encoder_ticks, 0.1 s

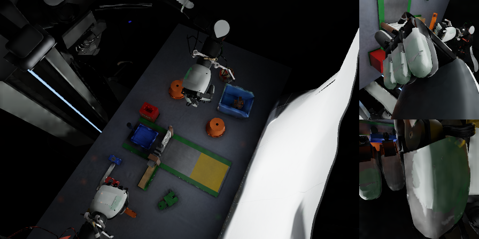R joints -37 -63 94 -93 80 -10, 359 -224 51, -49 -3 -87, 5 -100 0, 14, tips 34 91 71, 35 52 75, 22 75 8, 38 73 -4, 53 71 -16. L joints 16 -57 98 99 -82 14, 458 249 150, -8 -3 -100, -6 -100 4, 46, tips 26 -109 80, 26 -37 83, 19 -74 16, 35 -73 4, 52 -73 -8. Camera 571 -108 850, -18 32 -93, 87 49 0
1631,1336,3117,990,2958,1934,14,34,91,71,35,52,75,22,75,8,38,73,-4,53,71,-16,2229,1399,3161,3175,1120,2211,46,26,-109,80,26,-37,83,19,-74,16,35,-73,4,52,-73,-8

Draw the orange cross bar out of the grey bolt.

1576,1284,3176,1024,2969,1890,0,34,91,71,35,52,75,22,75,8,38,73,-4,53,71,-16,2226,1401,3164,3187,1135,2218,51,26,-108,80,26,-38,83,19,-74,16,36,-73,4,52,-73,-8
